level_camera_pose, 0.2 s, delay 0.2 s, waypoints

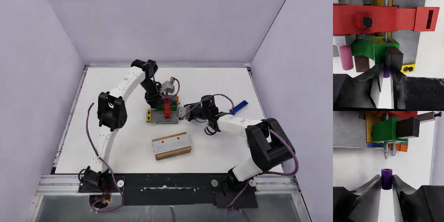R 119 777 483, -64 54 54, 0 -71 71, 17. L -56 776 496, 45 86 -24, 2 -28 -96, 14. Camera 853, 1 86 51, 100 -1 0
R530694371436554554500429571017 L486694374545586476502472404014

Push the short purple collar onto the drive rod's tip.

R528695371435555553499430571000 L486693374545586477502474403000
